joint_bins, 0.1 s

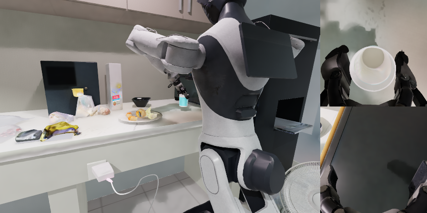R joints -84 17 128 -107 21 14 64, 459 -348 407, 79 20 -58, 25 -97 0, 120. L joints -29 -71 30 -90 -2 -36 -27, 390 -57 102, -11 -54 -83, -98 19 0, 70. Camera -527 583 279, 88 -42 -22, -43 -90 0

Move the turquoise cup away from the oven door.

128 128 128 128 128 128 128 255 129 132 124 120 133 126 126 139
